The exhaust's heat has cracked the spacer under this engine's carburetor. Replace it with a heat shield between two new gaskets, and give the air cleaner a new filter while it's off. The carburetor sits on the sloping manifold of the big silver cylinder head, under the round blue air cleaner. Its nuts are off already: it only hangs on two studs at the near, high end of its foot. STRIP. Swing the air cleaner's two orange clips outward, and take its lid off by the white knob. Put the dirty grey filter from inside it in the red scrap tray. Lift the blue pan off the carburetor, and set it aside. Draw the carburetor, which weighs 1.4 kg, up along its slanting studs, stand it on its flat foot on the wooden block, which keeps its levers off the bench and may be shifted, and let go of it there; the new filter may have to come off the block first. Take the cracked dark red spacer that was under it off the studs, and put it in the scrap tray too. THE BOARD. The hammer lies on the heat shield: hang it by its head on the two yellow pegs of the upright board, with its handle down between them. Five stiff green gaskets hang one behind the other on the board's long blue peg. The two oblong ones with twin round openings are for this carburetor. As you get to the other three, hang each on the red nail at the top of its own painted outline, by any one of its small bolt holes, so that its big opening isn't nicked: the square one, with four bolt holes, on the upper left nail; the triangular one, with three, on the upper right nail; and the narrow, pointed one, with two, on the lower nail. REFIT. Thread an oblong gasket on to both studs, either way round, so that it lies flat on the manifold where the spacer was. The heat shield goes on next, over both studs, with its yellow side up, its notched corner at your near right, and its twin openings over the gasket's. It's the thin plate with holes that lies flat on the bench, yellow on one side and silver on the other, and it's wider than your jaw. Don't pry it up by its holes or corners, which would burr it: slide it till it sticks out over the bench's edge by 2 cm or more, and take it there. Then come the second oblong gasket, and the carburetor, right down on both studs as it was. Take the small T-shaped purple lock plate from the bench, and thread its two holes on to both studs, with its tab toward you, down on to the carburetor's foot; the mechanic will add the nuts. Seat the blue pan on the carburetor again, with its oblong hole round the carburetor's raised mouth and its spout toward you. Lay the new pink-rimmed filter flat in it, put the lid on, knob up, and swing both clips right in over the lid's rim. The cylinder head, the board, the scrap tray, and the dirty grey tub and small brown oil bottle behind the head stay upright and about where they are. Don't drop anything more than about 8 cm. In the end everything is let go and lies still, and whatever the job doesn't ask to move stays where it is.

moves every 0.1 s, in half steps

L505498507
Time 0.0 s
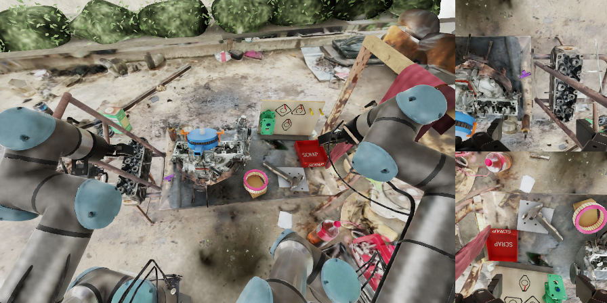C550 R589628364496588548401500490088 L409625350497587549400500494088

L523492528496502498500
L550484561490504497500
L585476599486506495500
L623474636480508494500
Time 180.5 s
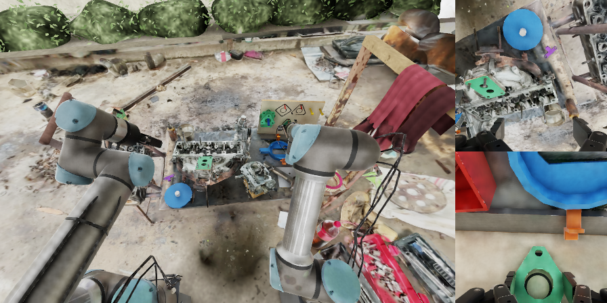C550 R588708469508561579400503508063 L426638376519585550406501535082

hold
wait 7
R501500492
R499500486
R500500480
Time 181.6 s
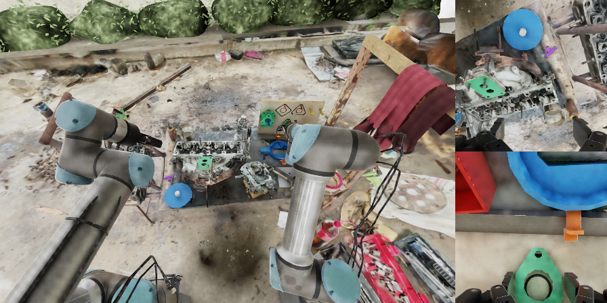C550 R588708468508561579400503508065 L426638376519585550406501535082

R500498480
R500496480502500500513
R500496482502500500513
R500496482502500500513
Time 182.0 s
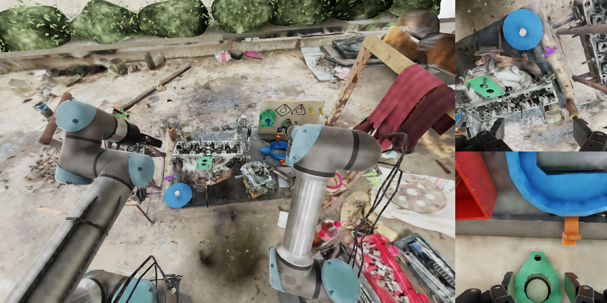C550 R588708466508561579400503508071 L426638376519585550406501535082

R500496482500500500513
R500496484
R500496484
R499496486
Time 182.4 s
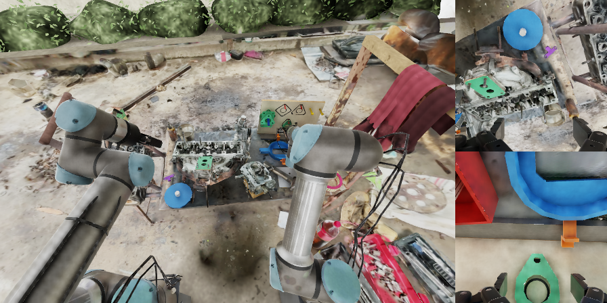C550 R587708464508561579400503508078 L426638376519585550406501535082

R501496486
R501496488
R501496490502500500510
R501496490502500500510
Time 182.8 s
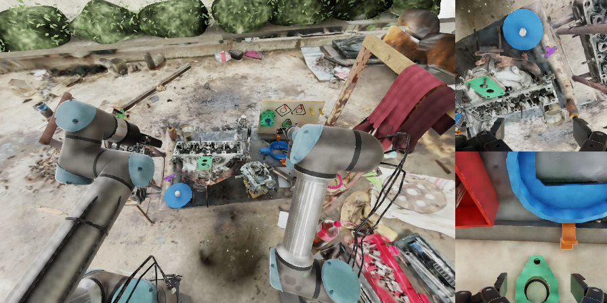C550 R587708462508561579400503508078 L426638376519585550406501535082

R501496490502500500510
R501496490500500500510
R501496490
R501496490
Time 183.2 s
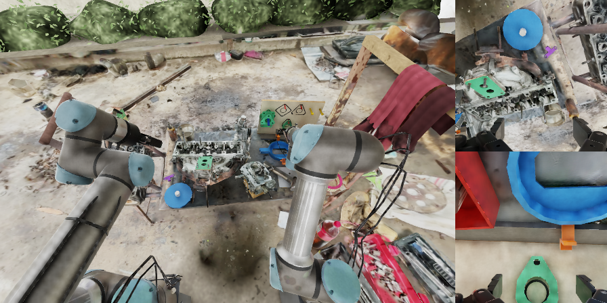C550 R587708461508561579400503508088 L426638376519585550406501535082

R501496490
R501498490
R501498490
R501498492
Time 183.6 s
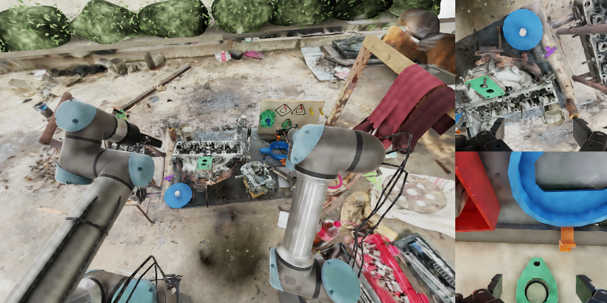C550 R587708460508561579400503507088 L426638376519585550406501535082

R501496494
R500496496
R500496496
R502496498
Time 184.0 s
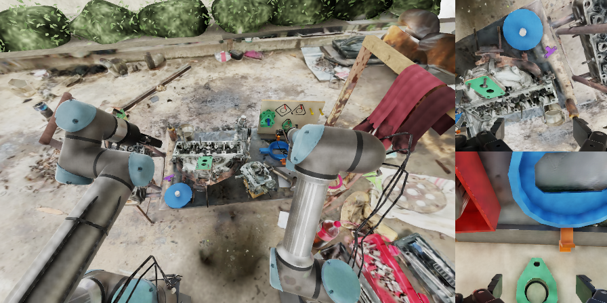C550 R587708460508561579400503508088 L426638376519585550406501535082

hold
hold
hold
R485460485512500503500
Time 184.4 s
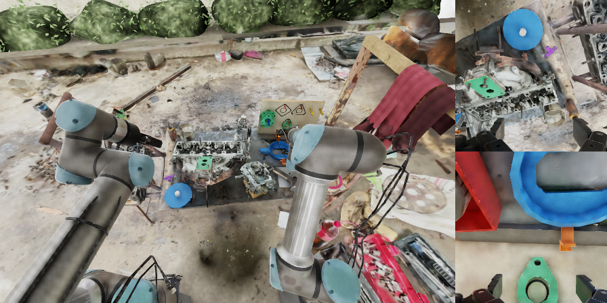C550 R587707460508561579400503507088 L426638376519585550406501535082

R455374447533500511500
R423294402552498521500
R428312409546498519500
R427320405544496518500
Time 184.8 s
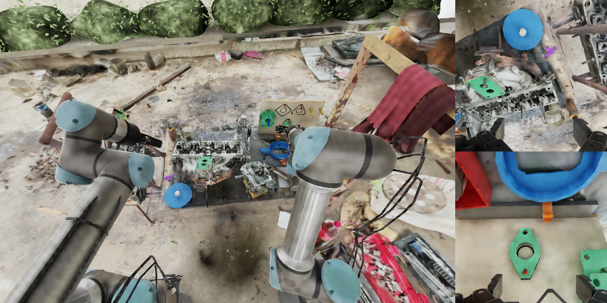C550 R581689452504548588400496507088 L426638376519585550406501535082

R448380431531496513500
R466424455519498508500
R480458474512498505500
R489480487
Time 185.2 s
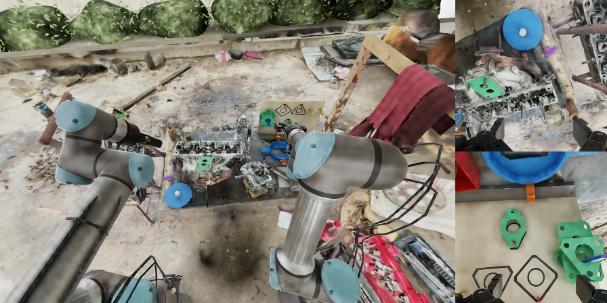C550 R576677445501539592401491505088 L426638376519585550406501535082

R495492493
R496498498
hold
hold
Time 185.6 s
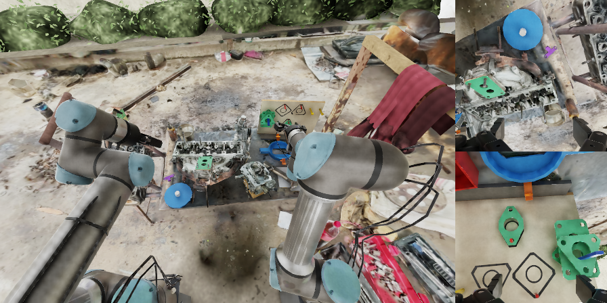C550 R576677444501538593401490505088 L426638376519585550406501535082

hold
R492504503497500506500
R473512511496500520500
R446522519494498538500
R421530529491498555500
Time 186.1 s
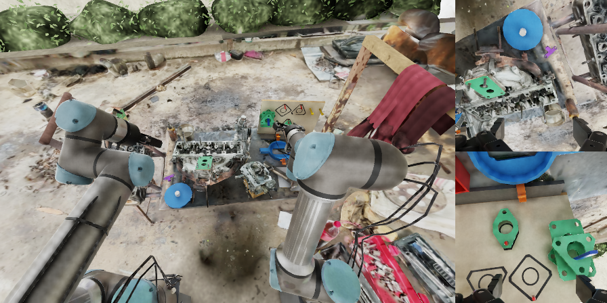C550 R573678445498539592402483505088 L426638376519585550406501535082

R403536531489498569500
R401536529487498571500
R415530522488500559500
R440522516490500541500
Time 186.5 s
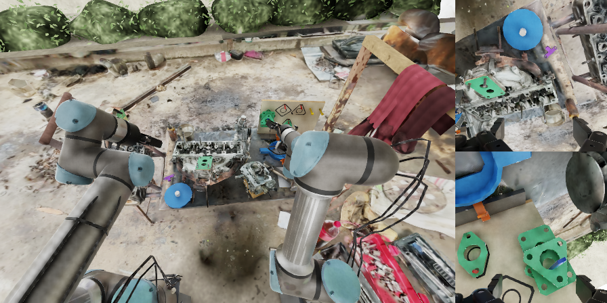C550 R562681448486541590410457506088 L426638376519585550406501535082

R463514510494500525500
R481508506497500514500
R492506503497500506500
R496504502
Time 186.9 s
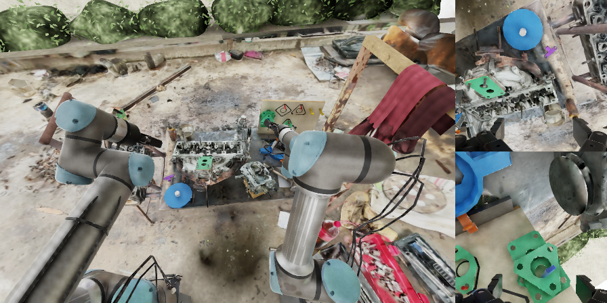C550 R558683449483541590413450507088 L426638376519585550406501535082

hold
hold
hold
hold
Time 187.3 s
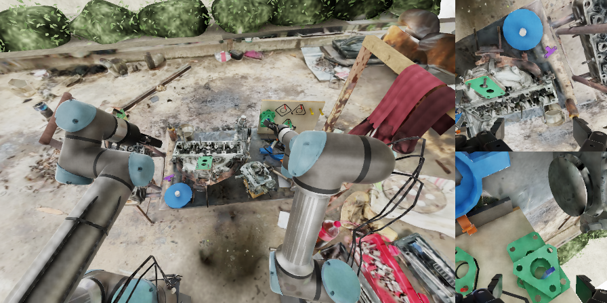C550 R558683449483542589414450507088 L426638376519585550406501535082

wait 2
R499504510
R498508518
R495512528502498500500
R493516535
R493516535
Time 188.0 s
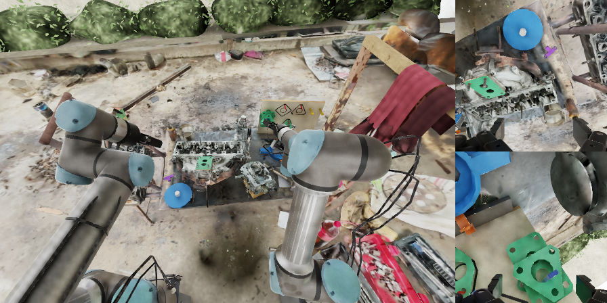C550 R558684452483541589413450506088 L426638376519585550406501535082

R492518539504498500500
R492518539
R492518537
R492516537
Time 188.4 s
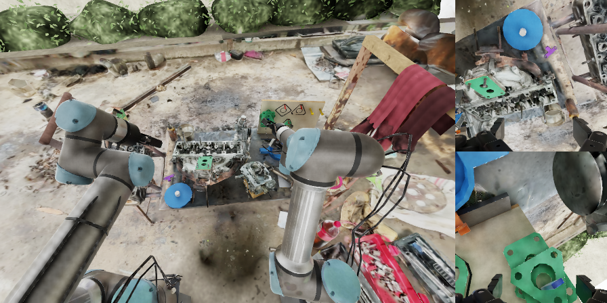C550 R557686456482540590413450505088 L426638376519585550406501535082

R493516535
R493512531
R494510525
R496508518
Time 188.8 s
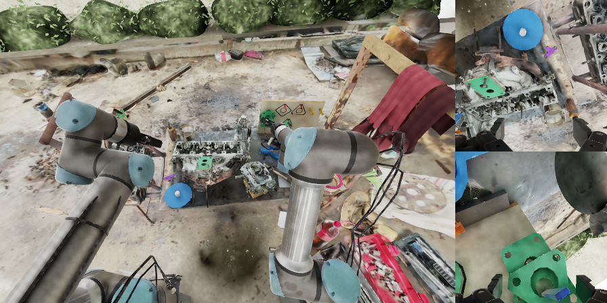C550 R556688461482540590413450505088 L426638376519585550406501535082

R497506512
R499504506
R500502504
R500502502500500500460
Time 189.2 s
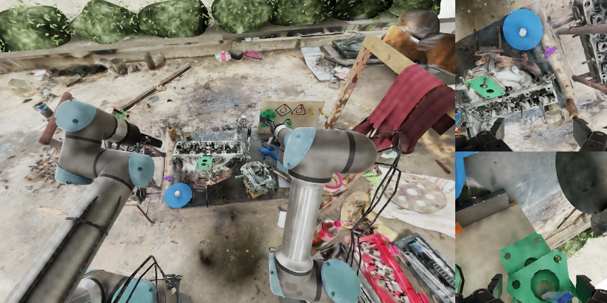C550 R556689462482540590413450505088 L426638376519585550406501535082

R500500500500500500460
R500500500500500500460
hold
R500500500500500500460
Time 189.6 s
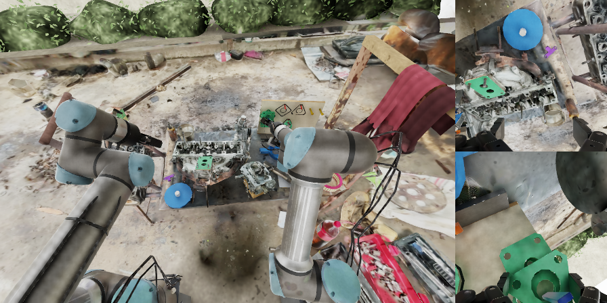C550 R556689462482540590413450505073 L426638376519585550406501535082

R500500500500500500460
R500500500500500500460
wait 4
R499494494
R497488486
R496486476
R495482465
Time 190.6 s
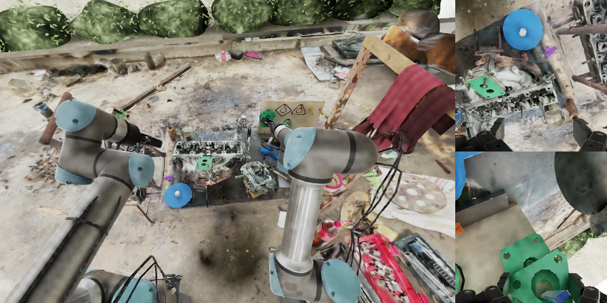C550 R556688461482540590413450505073 L426638376519585550406501535082

R496484459
R496486455
R496490453
R497494451
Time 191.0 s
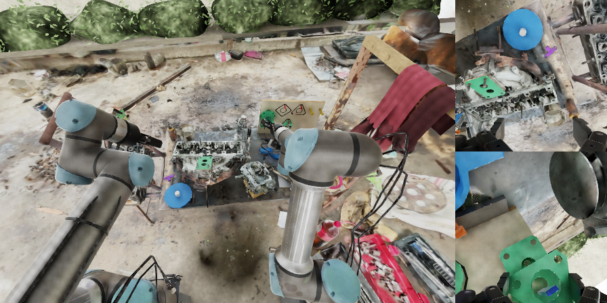C550 R555687456482540590413450505073 L426638376519585550406501535082

R498496456
R500496456
R502496454
R503496452
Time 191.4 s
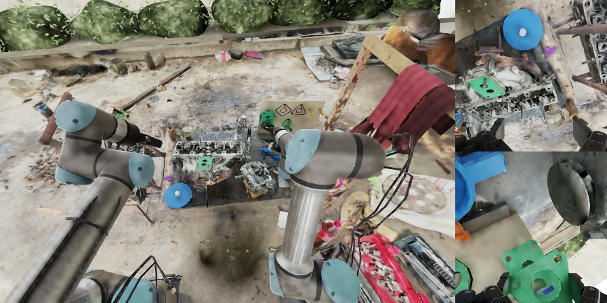C550 R555687450482540590413450505073 L426638376519585550406501535082

R502496460
R511494465
R521492468
R525492472
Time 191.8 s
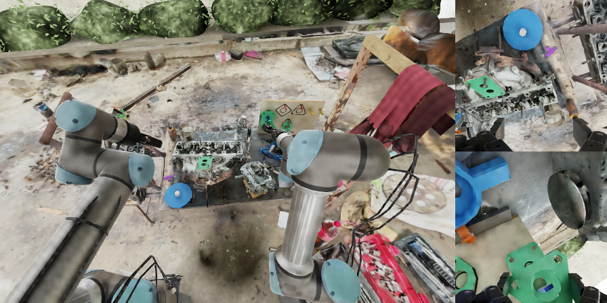C550 R556686446482540590413450505073 L426638376519585550406501535082

R532490479
R538488486
R543488490
R541488494
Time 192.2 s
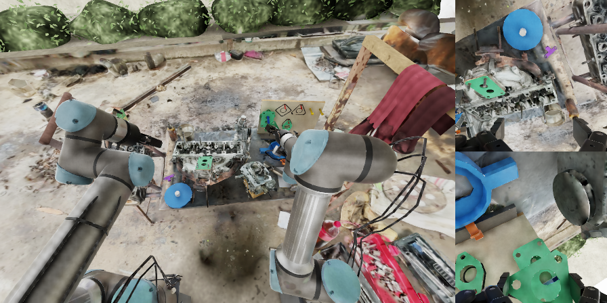C550 R560685444482540590413450505073 L426638376519585550406501535082

R543488496498502500490
R545488496
R547488496
R543488496
